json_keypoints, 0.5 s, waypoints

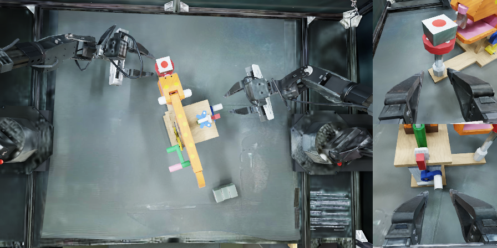R 110 -156 109, -23 75 -62, 96 28 -2, 36. L 221 72 86, -10 -90 -42, -99 12 -2, 40. Camera 10 10 846, 5 -6 -100, 1 -100 6
{"right": {"points": [138.4, -246.5, 183.3, 83.5, -164.0, 110.1, 137.3, -148.3, 108.9]}, "left": {"points": [232.8, 180.0, 136.6, 191.2, 75.2, 85.7, 250.8, 68.1, 87.1]}}

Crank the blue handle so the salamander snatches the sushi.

{"right": {"points": [138.2, -246.4, 183.4, 83.5, -163.8, 110.1, 137.1, -148.3, 109.0]}, "left": {"points": [226.6, 177.8, 130.2, 182.9, 73.9, 79.2, 242.5, 65.8, 80.2]}}
